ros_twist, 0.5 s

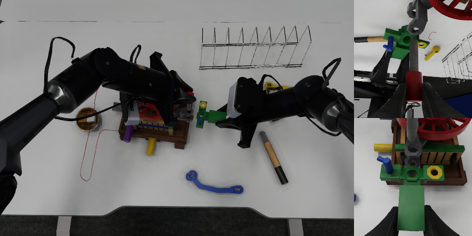R 329 -107 123, 12 69 -72, 99 -16 1, 24. L 339 -21 212, 16 -70 -69, 98 22 -1, 16. Camera -7 -10 853, 42 1 -91, 2 -100 -1

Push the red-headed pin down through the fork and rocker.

right_twist: {linear: {x: 0.002, y: 0.009, z: -0.003}, angular: {x: 0.00, y: -0.01, z: 0.00}}
right_gripper: {position: 0.000}
left_twist: {linear: {x: 0.000, y: 0.000, z: 0.001}, angular: {x: 0.00, y: -0.01, z: 0.00}}
left_gripper: {position: 0.000}
